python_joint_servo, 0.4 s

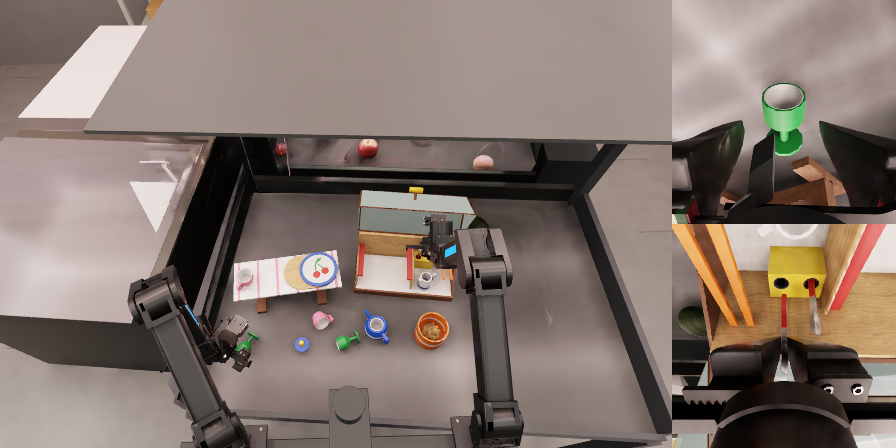R joints -1 152 86 16 5 6, 557 -270 159, 63 -10 -77, 13 99 -2, 6. L joints 27 150 46 27 18 57, 277 339 65, 30 -18 -94, 51 86 0, 61. Camera -84 30 1219, 57 0 -82, -3 -100 -2
right.servo_j([-0.012, 2.659, 1.504, 0.275, 0.085, 0.098])
right.gripper.move(0.006)
left.servo_j([0.473, 2.610, 0.799, 0.466, 0.316, 0.993])
left.gripper.move(0.061)

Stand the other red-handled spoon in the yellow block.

right.servo_j([-0.007, 2.706, 1.534, 0.267, 0.102, 0.090])
right.gripper.move(0.000)
left.gripper.move(0.062)
